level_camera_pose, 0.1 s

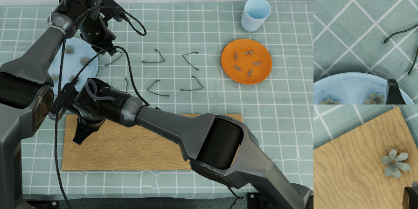R -152 786 235, -22 97 11, 45 0 89, 5. L -138 777 444, 5 100 6, 69 0 -72, 23. Camera 847, 2 94 34, 100 -2 0
R462697309478597511545500589005 L466694361505600506569500428023

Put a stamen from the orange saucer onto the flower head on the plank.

R458692307475596512542500591000 L466694361505600506569500428022
